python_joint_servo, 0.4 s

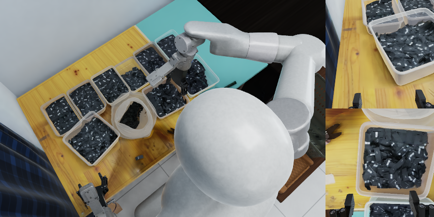R joints 65 59 -71 -106 3 44 80, 382 -199 169, 0 20 -98, 100 0 0, 71. L joints 56 15 -10 -128 -14 9 -8, 299 258 107, 89 -13 -44, -15 -99 0, 71. Camera 16 159 1137, 31 -25 -92, -63 -78 0
right.servo_j([1.138, 1.028, -1.241, -1.852, 0.058, 0.776, 1.390])
right.gripper.move(0.071)
left.servo_j([0.976, 0.259, -0.172, -2.237, -0.245, 0.151, -0.132])
left.gripper.move(0.071)

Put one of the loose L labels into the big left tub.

right.servo_j([1.136, 0.991, -1.271, -1.802, 0.018, 0.729, 1.383])
right.gripper.move(0.030)
